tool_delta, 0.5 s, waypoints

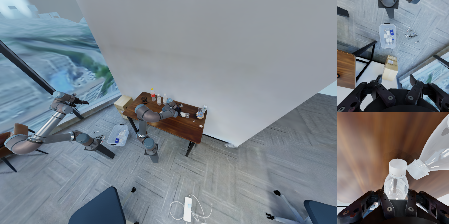R 198 1097 880, 62 77 -16, 25 0 97, 60. L -1076 863 875, 4 88 48, -100 1 6, 87. Camera 1125, 0 76 65, 100 0 0

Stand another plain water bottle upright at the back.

R431581457496550539460 L500500500500500500501
